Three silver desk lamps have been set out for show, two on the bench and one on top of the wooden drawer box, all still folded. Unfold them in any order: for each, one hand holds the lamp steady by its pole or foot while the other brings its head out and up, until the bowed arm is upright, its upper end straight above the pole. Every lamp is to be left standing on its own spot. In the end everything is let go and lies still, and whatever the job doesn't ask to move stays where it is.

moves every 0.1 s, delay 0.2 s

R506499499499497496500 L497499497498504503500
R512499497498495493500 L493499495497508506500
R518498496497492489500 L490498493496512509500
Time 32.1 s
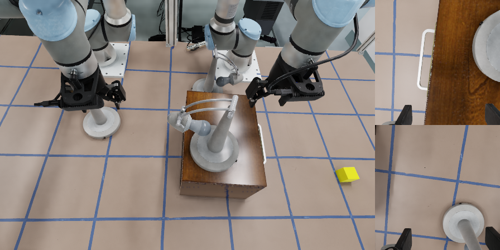C560 R446630333498600505402499482089 L565621335499600500400499490087

R521497495496491487500 L489497492494515511500
R523497495495490486500 L488496491493516512500
R523497495495489486500 L488496490493517512500
R524497495495489486500 L487496490492517512500
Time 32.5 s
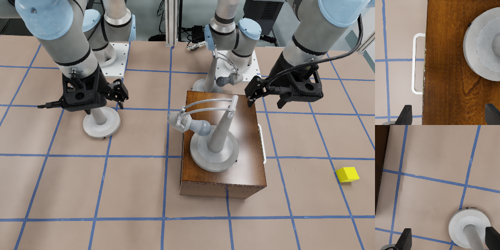C560 R451630332507600503403507476089 L563621334492600497400492500087

R524496495495489486500 L487496490491517512500
R523496495495489486500 L487496490491517511500
R523496495494489486500 L487496490491517511500
R524496495493488486500 L487496490490517511500
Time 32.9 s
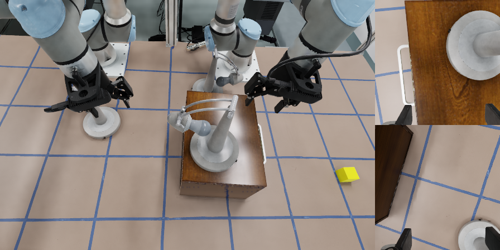C560 R456630330518598500407517467089 L560620331481598493403482515087

R523496495493489487500 L488496491490517510500
R523496495493488487500 L488496491489517510500
R523496495493488486500 L488495491489517510500
R522496495493489487500 L488495491489516510500
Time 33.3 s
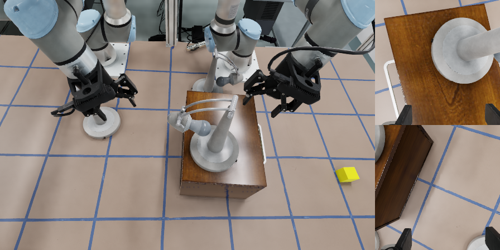C560 R462629329530595497413526457089 L557620329471595489408475531087

R522495495493489487500 L488495491488516510500
R523495495492489486500 L488495491488516510500
R521495496492489487500 L489495491488515509500
R522495496492489487500 L488495491487516509500
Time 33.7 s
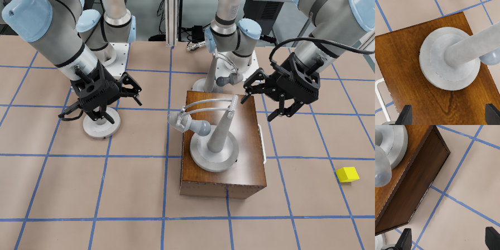C560 R468628328540591495421532448089 L554619327461591485416471545087

R523494496491489486500 L488495491486516509500
R521495496492490488500 L489495491487515509500
R521494496491489487500 L489495491486515509500
R522494496490489487500 L488494491485515509500
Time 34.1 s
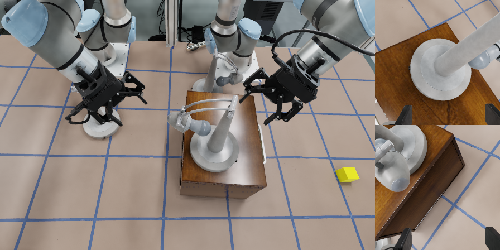C560 R473627327551586494430537438089 L551618325452586481425471559087

R520495497491490487500 L489495492486514509500
R521495497490490487500 L489495491485514509500
R521495497490490487500 L489495492485513509500
R520496497490490487500 L490495492485512508500
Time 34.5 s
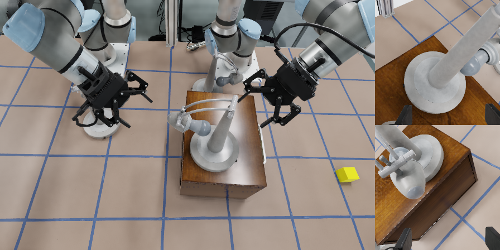C560 R478626326560579492440538430089 L548616323443579478435473571087

R519496497490491488500 L490495492485512508500
R517496497490491488500 L491496492485511508500
R516496497491492489500 L492496493486510507500
R515496498492493490500 L492496494487509507500
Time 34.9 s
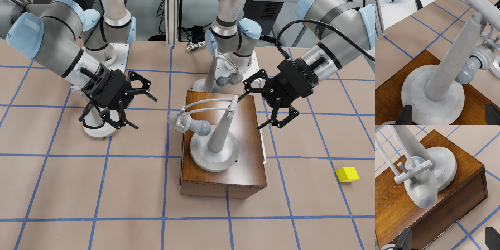C560 R483624326569572491450538422089 L545615321435572475445478580087

R511497498494495493500 L495497495491506505500
R510497499494495493500 L495497496491505505500
R509497499494496493500 L496498496492505504500
R509497499494496493500 L496498496492505504500
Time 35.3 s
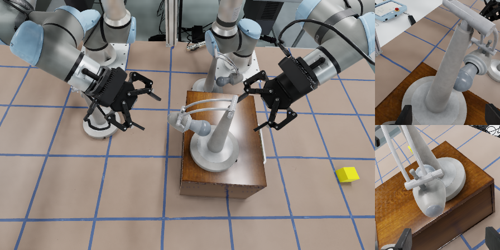C560 R486623325575566491457536417089 L543614320430566473451484586087

R509498499494496494500 L496498496492505504500
R508498499495496494500 L496498496492505504500
R508498499495496495500 L496498496493504504500
R507498499496496495500 L496498497493504503500
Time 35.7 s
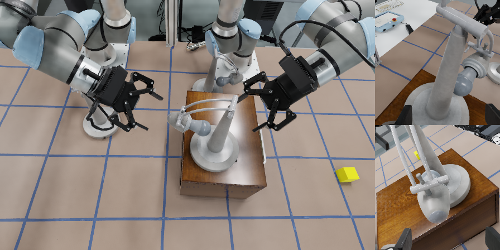C560 R489623325578561490462534414089 L542613319427562472455488589087

R506498499496497495500 L497498497494503503500
R505498499496497496500 L497499498494503503500
R505499500496498496500 L498499498495502503500
R504499500496498496500 L498499498495502502500
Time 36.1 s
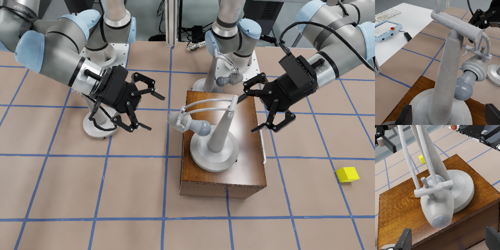C560 R490622325581558490466533412089 L541613318424558471459492591087

R504499500497498496500 L498499498496502502500
R504499500497498497500 L498499498496502502500
R504499499497498497500 L498499498496502502500
R504499499497498497500 L498499498496502502500
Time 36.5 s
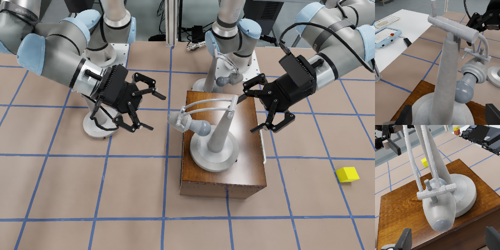C560 R492622325583555490469531410089 L541612318422555470460494592087

R504499499497498497500 L498499498496502502500
R504499500497498497500 L499499498496502502500
R504499500497498497500 L499499498496502502500
R504499500497498497500 L499499498496502502500
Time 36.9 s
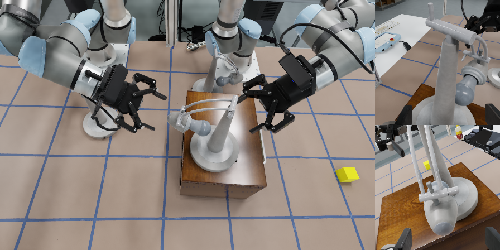C560 R493621325585553490471530409089 L540612317421553469462497592087

R504499500497498497500 L499499498496502502500
R503499500498498498500 L499500499497501502500
hold
hold
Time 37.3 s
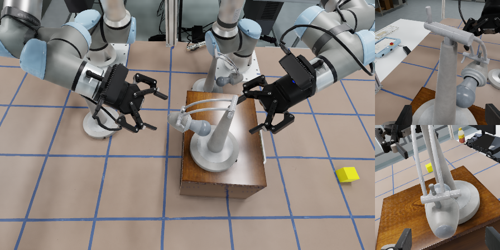C560 R493621325586550490473528408089 L540612317420551469464499593087

hold
hold
hold
hold
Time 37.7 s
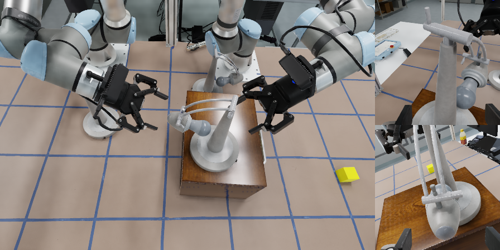C560 R494621325586550491474528407089 L540612317419550469464500593087

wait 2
R505503499 L496502498
R510506499 L492504497
R515509498 L489507496
R519511498 L486509495
R520512499 L485509495
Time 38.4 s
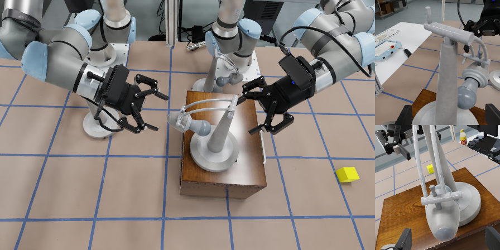C560 R495621324586550491474528407089 L539612316419550468463500593087

R519512499 L485509495
R518511499 L486509496
R517511499 L487508496500500500472
R515510499 L489507497500500500472
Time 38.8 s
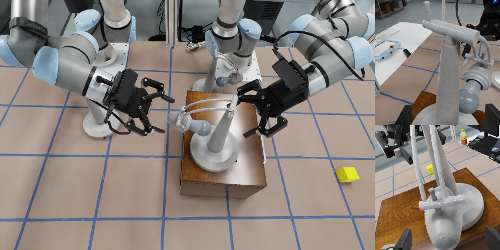C560 R500624324586550491474528407089 L536614315419550468463500593087

R514509500 L490507497500500500472
R513508500 L491506497
R511507500 L491505498500501500479
R510506499 L492505498500501500494
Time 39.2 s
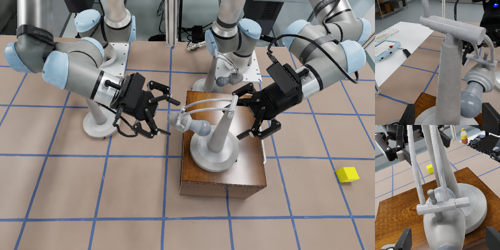C560 R503626323586550491474528407089 L533616314419550468463500593067

R509505499 L492504498
R508505499 L493504498
R508504499 L494504498
R507504500 L494504499
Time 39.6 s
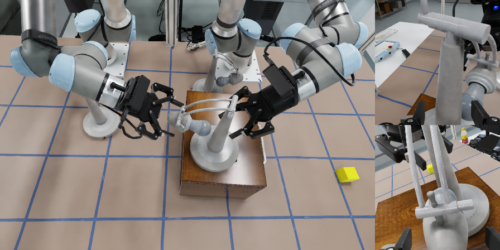C560 R505628323586550491474528407089 L531617313419550469464500593060

R507504500 L495503499
R506503500 L495503499
R505503500 L496503499
R505503500 L496502499
